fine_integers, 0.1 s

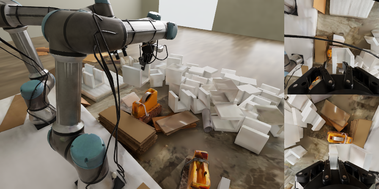R 565 -38 335, -4 19 -98, -98 -17 1, 22. L 447 32 419, 6 -37 -93, 99 17 0, 64. Camera -148 -710 754, 61 59 -54, 70 -72 0
56482,-3831,33486,-23041,19350,2366,2182,44734,3246,41890,18207,21617,-3573,6356

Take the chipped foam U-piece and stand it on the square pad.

56481,-3894,33383,-23057,19322,2365,14,44934,2818,41028,18107,21660,-3685,6302
